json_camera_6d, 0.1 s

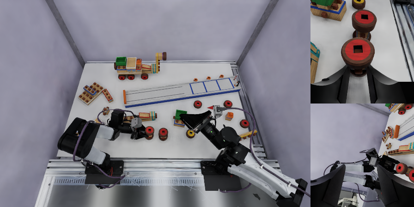R 126 60 754, -66 -69 31, 17 27 95, 65. L -49 167 970, 97 13 22, 2 82 -58, 31. Camera 960, -2 -51 -86
{"right": {"position": [0.126, 0.060, 0.754], "rotation": [0.736, -0.674, 0.061, 0.167, 0.268, 0.949], "gripper": 0.065}, "left": {"position": [-0.049, 0.167, 0.970], "rotation": [0.253, -0.564, -0.786, 0.021, 0.816, -0.578], "gripper": 0.031}}

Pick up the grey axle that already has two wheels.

{"right": {"position": [0.126, 0.060, 0.754], "rotation": [0.737, -0.673, 0.059, 0.169, 0.268, 0.948], "gripper": 0.066}, "left": {"position": [-0.045, 0.166, 0.972], "rotation": [0.204, -0.501, -0.841, -0.018, 0.857, -0.515], "gripper": 0.000}}
